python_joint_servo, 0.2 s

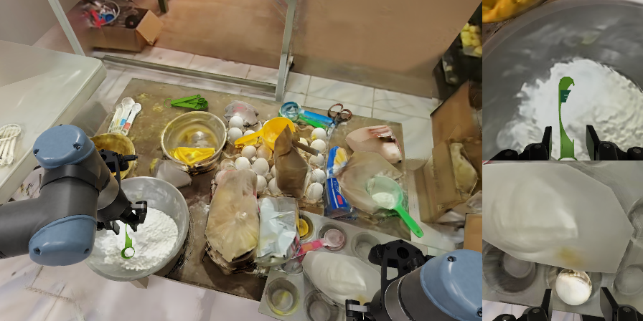R joints -45 -58 -148 -64 90 49, 256 -238 85, 0 0 -100, -7 -100 0, 49. L joints -74 -88 -131 -51 90 2, 409 285 67, -1 0 -100, 24 -97 0, 37. Camera 158 2 741, 56 4 -83, 8 -100 0
right.servo_j([-0.781, -1.005, -2.580, -1.122, 1.572, 0.852])
right.gripper.move(0.049)
left.servo_j([-1.288, -1.536, -2.295, -0.886, 1.573, 0.030])
left.gripper.move(0.037)

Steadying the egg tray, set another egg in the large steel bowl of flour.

right.servo_j([-0.951, -1.190, -2.380, -1.136, 1.574, 0.682])
left.servo_j([-1.364, -1.545, -2.133, -1.028, 1.572, 0.007])
left.gripper.move(0.049)
